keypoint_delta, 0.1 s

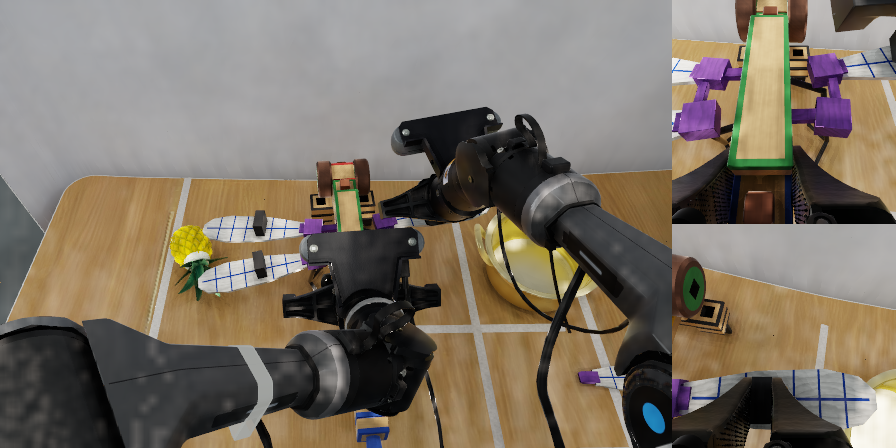R 127 516 423, -8 85 52, 98 -4 21, 12. L 23 538 326, -6 64 77, 100 0 8, 31. Camera 661, 0 80 60, 100 0 0

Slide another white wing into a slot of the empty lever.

R492499499513500502490501497 L509498500501497498526499505
